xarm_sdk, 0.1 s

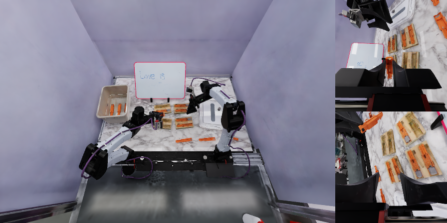R 313 -111 134, -13 83 -55, 82 -22 -53, 67. L 256 77 163, 34 -89 -31, -71 -3 -70, 22. Camera -169 40 957, 49 0 -87, -1 -100 0
right.set_servo_cartesian([313.1, -111.4, 133.9, -136.0, -40.5, 42.9])
right.set_gripper_position(658)
left.set_servo_cartesian([255.5, 77.0, 162.7, -113.6, -40.0, -143.3])
left.set_gripper_position(213)

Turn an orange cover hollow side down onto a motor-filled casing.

right.set_servo_cartesian([308.9, -88.9, 153.6, -108.7, -27.7, 15.3])
right.set_gripper_position(666)
left.set_servo_cartesian([239.6, 35.0, 188.3, -97.2, -20.1, -166.9])
left.set_gripper_position(0)
